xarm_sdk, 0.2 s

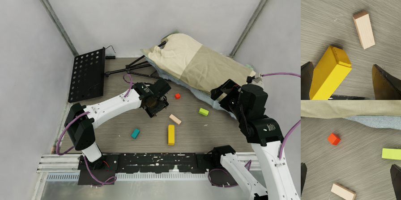R 234 -282 272, 88 -7 -47, -31 -83 -46, 87. L 232 -18 136, 33 -17 -93, 48 -82 32, 61. Camera -111 12 854, 49 2 -87, -1 -100 -3
right.set_servo_cartesian([234.2, -282.3, 271.8, -135.6, -48.7, -56.7])
right.set_gripper_position(850)
left.set_servo_cartesian([232.1, -18.0, 136.4, 161.2, -10.7, 34.0])
left.set_gripper_position(597)

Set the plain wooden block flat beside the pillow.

left.set_servo_cartesian([232.4, -51.7, 116.9, 167.8, -6.7, 39.4])
left.set_gripper_position(594)
